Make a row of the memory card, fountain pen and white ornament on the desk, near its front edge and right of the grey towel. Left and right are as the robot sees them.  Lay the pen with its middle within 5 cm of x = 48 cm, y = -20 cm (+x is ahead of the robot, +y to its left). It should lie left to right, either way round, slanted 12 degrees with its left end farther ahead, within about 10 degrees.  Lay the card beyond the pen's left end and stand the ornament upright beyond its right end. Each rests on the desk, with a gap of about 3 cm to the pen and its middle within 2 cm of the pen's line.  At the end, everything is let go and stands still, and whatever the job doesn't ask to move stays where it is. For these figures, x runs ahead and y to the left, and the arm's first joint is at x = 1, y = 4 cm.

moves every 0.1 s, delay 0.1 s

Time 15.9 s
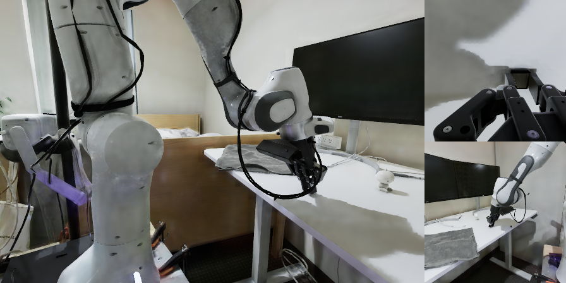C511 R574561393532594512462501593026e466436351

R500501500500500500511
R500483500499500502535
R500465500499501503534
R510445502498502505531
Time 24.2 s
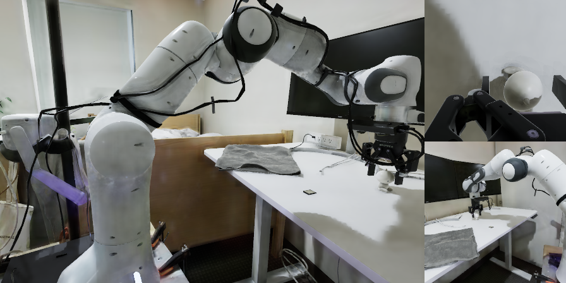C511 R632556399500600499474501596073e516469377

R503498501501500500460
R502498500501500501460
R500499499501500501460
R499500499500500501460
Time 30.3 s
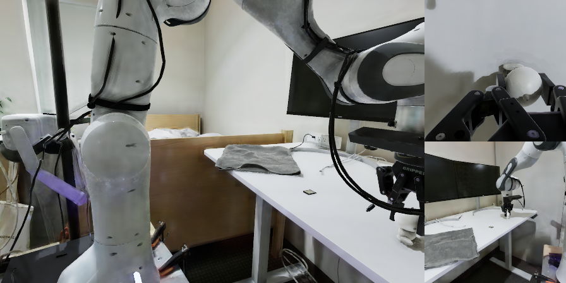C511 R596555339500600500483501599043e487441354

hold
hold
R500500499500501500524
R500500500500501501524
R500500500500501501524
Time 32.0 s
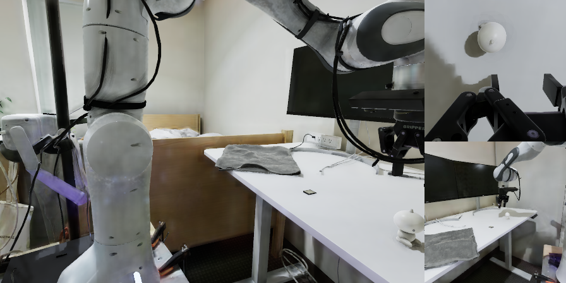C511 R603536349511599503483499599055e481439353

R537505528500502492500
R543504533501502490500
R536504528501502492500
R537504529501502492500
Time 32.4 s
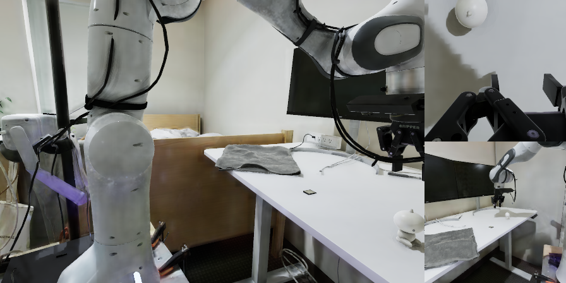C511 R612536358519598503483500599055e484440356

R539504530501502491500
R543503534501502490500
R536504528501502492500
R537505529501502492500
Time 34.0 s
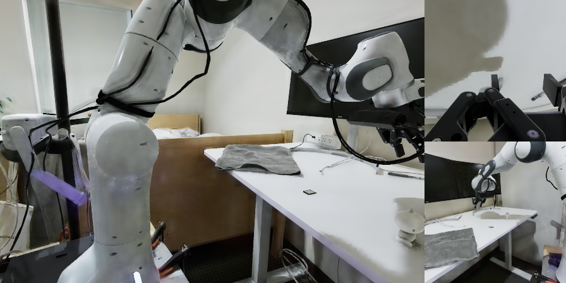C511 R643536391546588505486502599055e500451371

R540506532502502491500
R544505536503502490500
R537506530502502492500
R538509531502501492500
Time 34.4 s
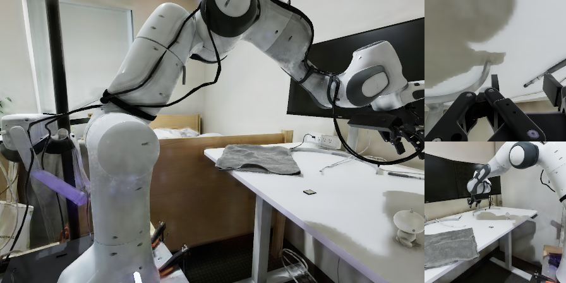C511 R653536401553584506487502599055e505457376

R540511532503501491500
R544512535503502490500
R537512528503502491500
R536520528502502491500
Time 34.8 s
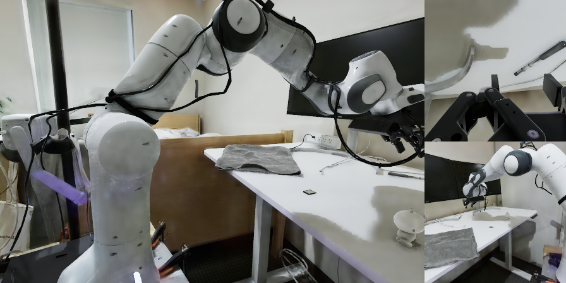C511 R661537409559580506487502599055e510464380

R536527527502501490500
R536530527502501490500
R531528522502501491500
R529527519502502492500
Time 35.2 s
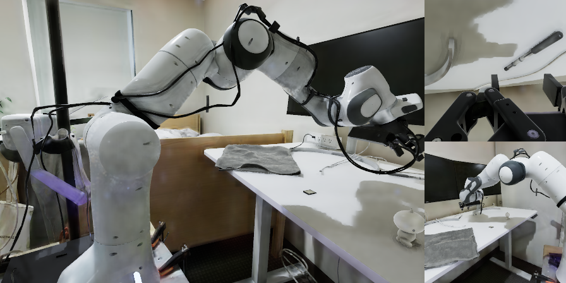C511 R668543417565576507487502599055e515473384

R526523516502502493500
R523519513502502493500
R521517512502501494500
R518515509502501494500
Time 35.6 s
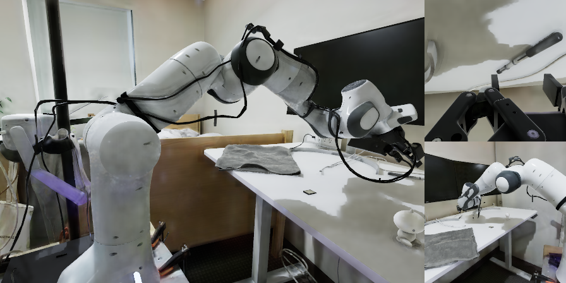C511 R672548422569572507488501599055e519481387

R516514507502501495500
R515512506502501496500
R514512505502501496500
R514512505502501496500
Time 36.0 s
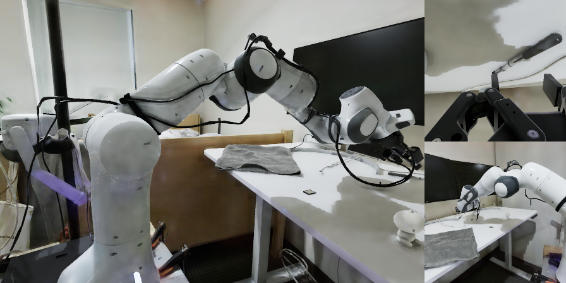C511 R674551424571570507488502599055e521485388

R513512505502501496500
R512511503502501496500
R510509502502501497500
R509507500502501497500
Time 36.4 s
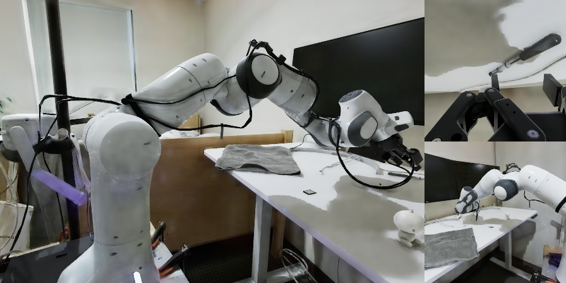C511 R676552425572569508488501599055e522488389

R508506499502501498500
R507506499
R506506498
R506506498
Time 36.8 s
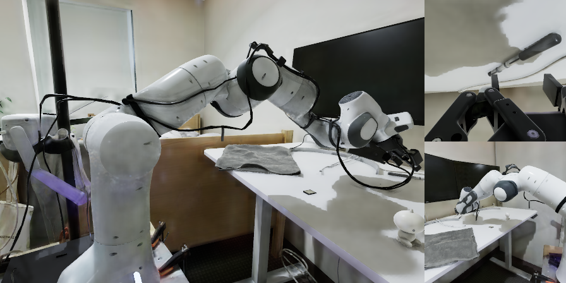C511 R677553426573568508488501599055e522490389

R505505498
R504502499
R502500499
hold
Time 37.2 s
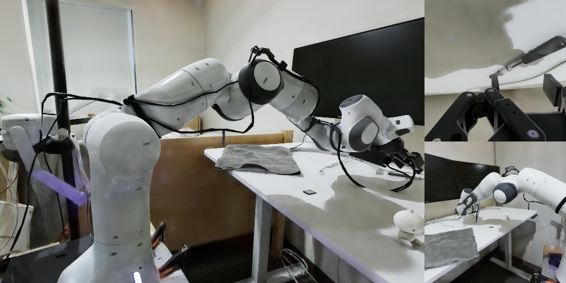C511 R678555425573567508489500599055e523492389

R499498501
R499499501
hold
R498501500
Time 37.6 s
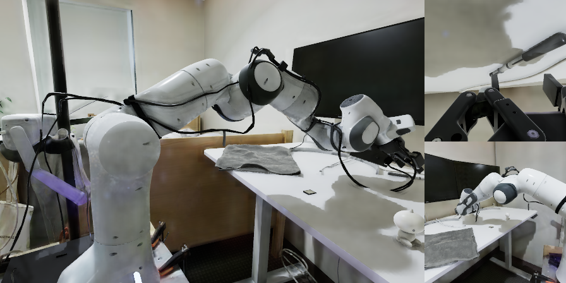C511 R679554425574567508489500599055e524492389

R498501500
R498501500
R498501500
R498501500
R498501500
R498501500
R498501500
hold
R498500499
R499500499
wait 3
R501501499
R504502500
R505502500
R508502501
R510502502
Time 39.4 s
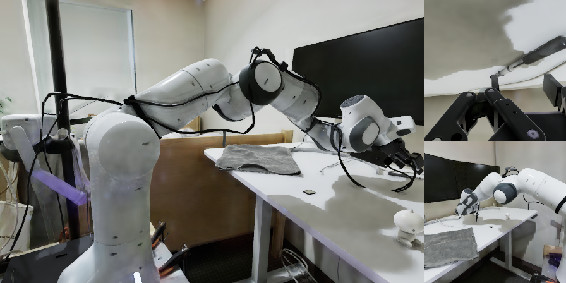C511 R679555425573568508489500599055e524493389

R511502503
R513504503
R515506504
R514506504499499497500
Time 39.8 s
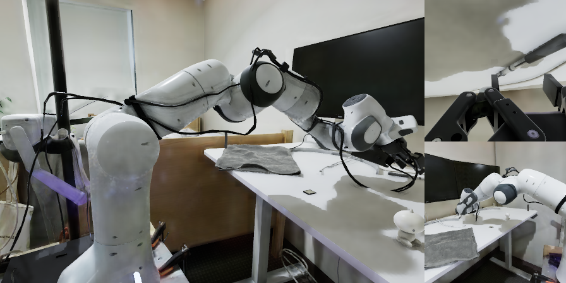C511 R679555424572569508490499599055e524494388

R515506504499499497500
R515507505500499497500
R514506505
R513507505
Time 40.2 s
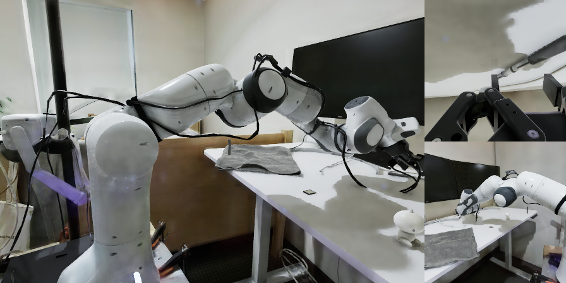C511 R682557424573568508489500599055e526497387

R512509505
R510508505
R509509506
R507510506
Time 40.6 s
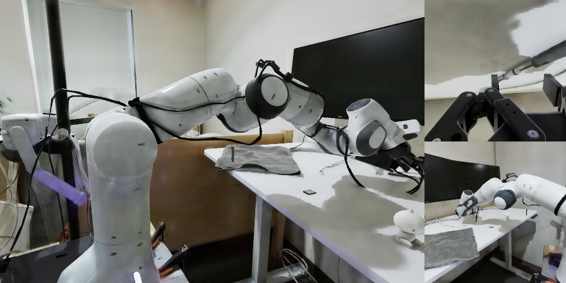C511 R683558424573568508489500599055e527500386

R506509506
R506509505
R506509505
R506509505
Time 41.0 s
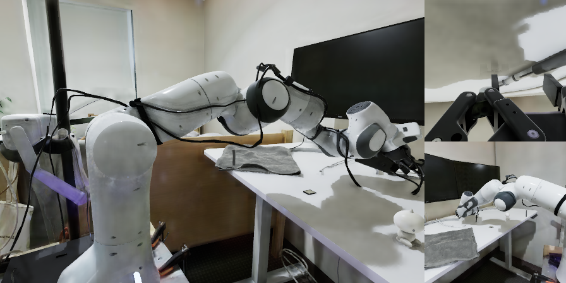C511 R683561424573568508489500599055e528502386

R506510505
R505510505
R505510505
R505513505
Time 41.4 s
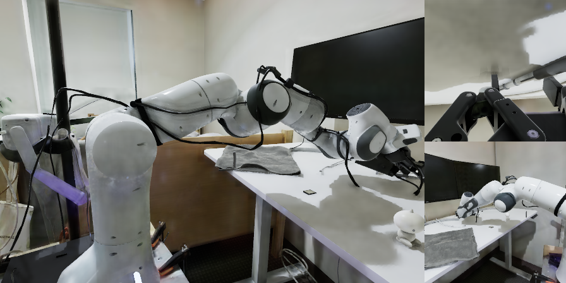C511 R684562424573568508489500599055e528504386

R504515505
R504518505
R500500500500500500500
hold
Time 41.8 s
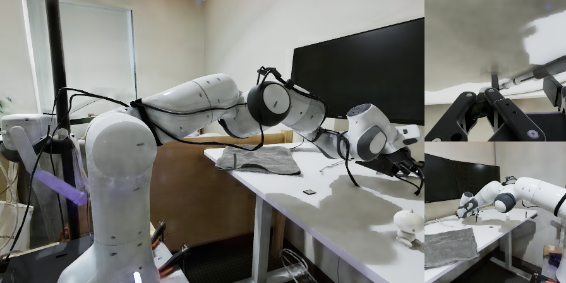C511 R684562425573567508489499599056e528504386

hold
hold
R499499501500500500460
R499498502500500500460
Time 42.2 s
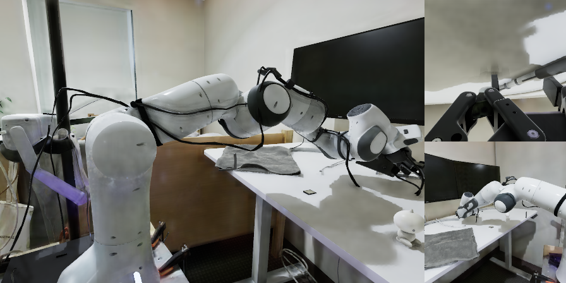C511 R684562424573567508489499599054e528504386

R499498502500500500460
R499499501500500500460
R499500501500500500467
R499500501500500500477
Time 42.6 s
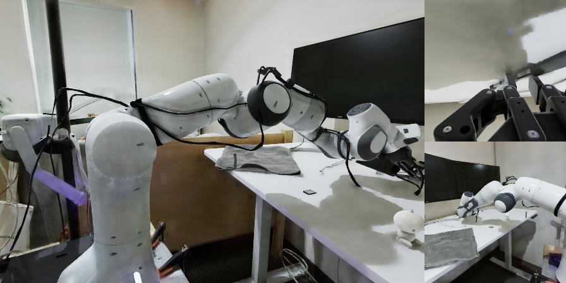C511 R684561424574567508489499599017e528504386

R499501501500500500487
R499500501500500500489
R499500501500500500489
R499500501500500500489
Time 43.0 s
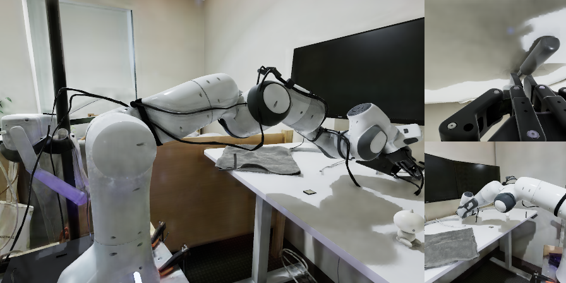C511 R684561424574567508489499599011e528504386

R498486500500501500490
R498472499500502500490
R484461490499509500490
R470455480499515501490
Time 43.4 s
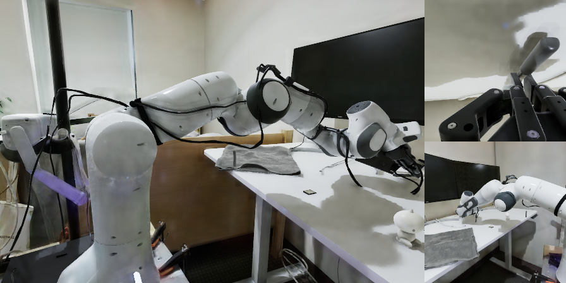C511 R684558425574567508490499599010e527501387

R458466472499518501490
R450479469499518502490
R447490465500517502490
R460497472500512501490
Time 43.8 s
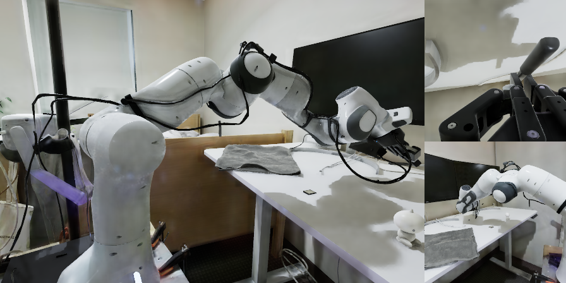C511 R675548420574568497505499600010e518487394

R462498472499512499490
R463497473499512498490
R460494472499513497490
R470492481499509497490
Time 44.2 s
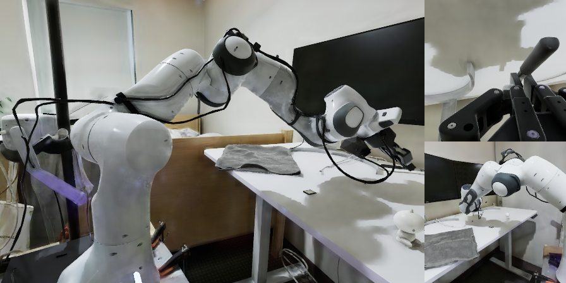C511 R663549411571569487519499598010e508478400

R469490482499509497490
R468489480499510497490
R465488476499512496490
R474488484499509497490
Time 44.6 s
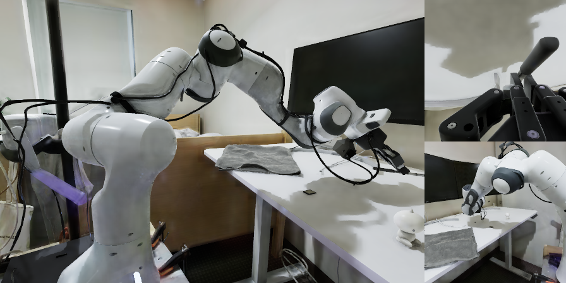C511 R654550406569570480529500596010e501475404

R472488485499509497490
R470487484499510497490
R466486480499512497490
R475485487499509497490
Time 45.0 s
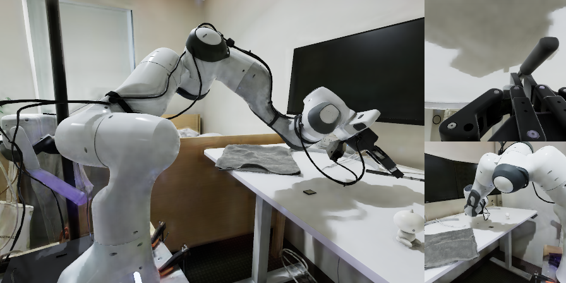C511 R642551398566569470541500591010e491472409

R474485487499509497490
R473485486499510497490
R469484482499512497490
R479483489499509497490
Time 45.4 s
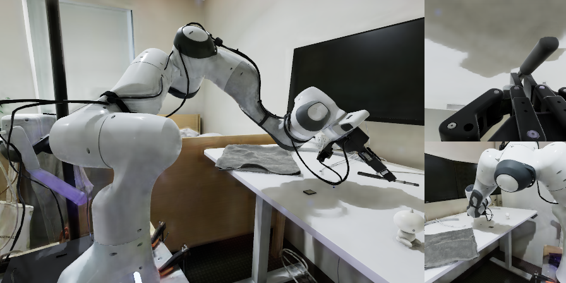C511 R631551391562569463551500586010e483470412

R479483489499509496490
R478482487499511496490
R473482483498513495490
R483481490498509495490
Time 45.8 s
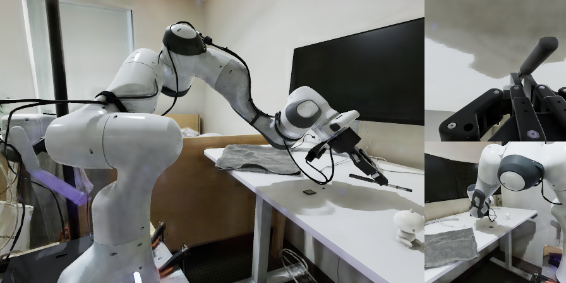C511 R621552385556571456561501579010e475469414

R482480491498509494490
R480480489498510494490
R475479485498512494490
R485478491497509494490
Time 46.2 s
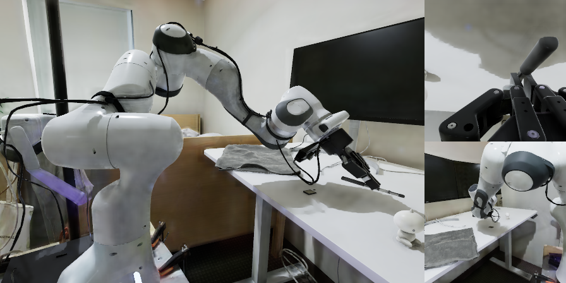C511 R610552379550571450570502572010e468469416

R484478492497509494490
R482478490497510494490
R477477486498512493490
R487477493498509493490
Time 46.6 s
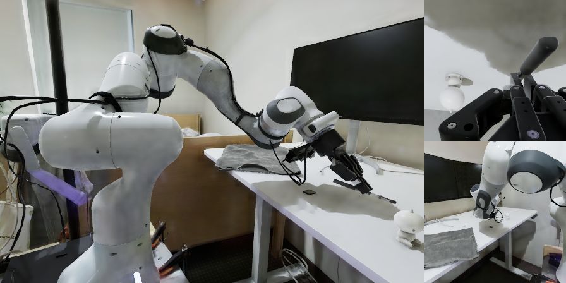C511 R600552372543571444577503563010e461470417

R486479493498509493490
R486480493498509493490
R486481492498509493490
R490480495498508493490
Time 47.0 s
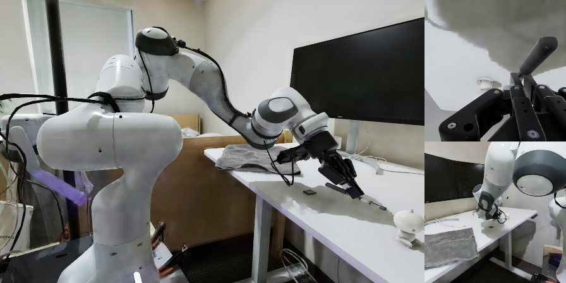C511 R590553366536570439584504554010e455471418

R496484499498506493490
R502487503498504493490
R507488505498503493490
R510488507498502493490
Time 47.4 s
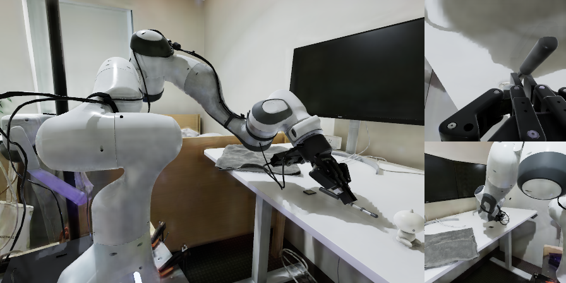C511 R584555362532570436588504548010e452472419

R511489509498501493490
R513489510498500494490
R515490512498500494490
R517491513498499494490
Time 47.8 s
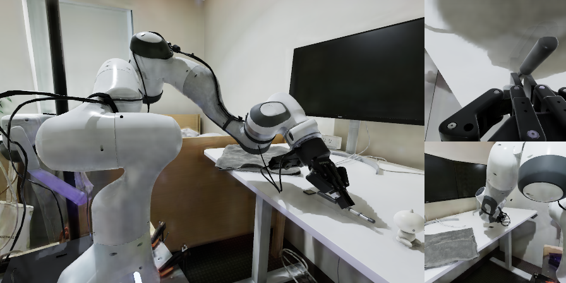C511 R581557361530569435589504545010e451473420

R518491513499499494490
R519489513499499494490
R520486512499499493490
R522484512499498493490
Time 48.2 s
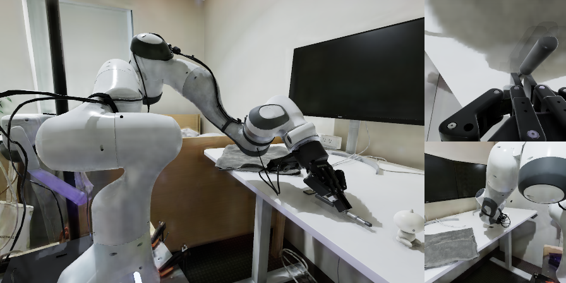C511 R580559361530569434589504545010e451474420

R522484512499498493490
R522484513499498493490
R522484513499498493490
R521485512499498494490
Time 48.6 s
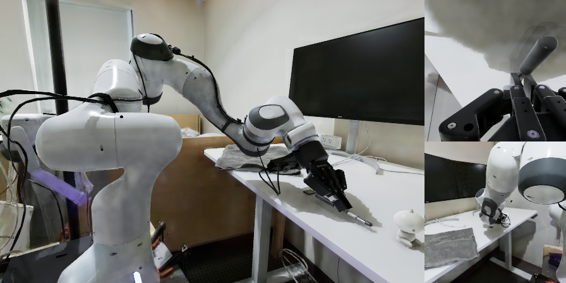C511 R581558361530569434589503545010e451474420

R516488508499499496490
R511491503
R506495499
R502498498
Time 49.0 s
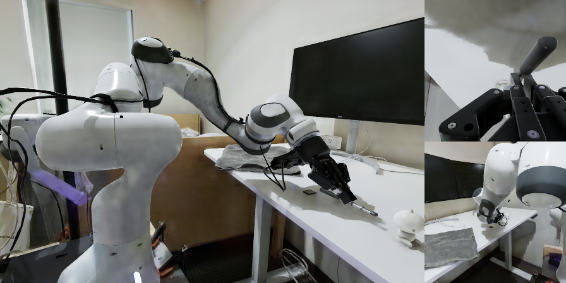C511 R586555364535567434589499546010e451476422

R499500498
R498501500
R497502501
R497502501
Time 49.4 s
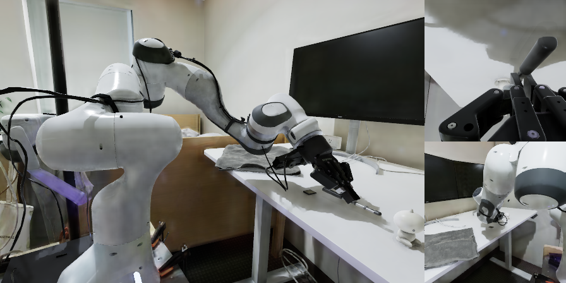C511 R586554364535567434589499546010e452477422

R497502501
R497502501
R497502501
R497502501
R497502501
R497502501
R497502501
R498501501
R498501501
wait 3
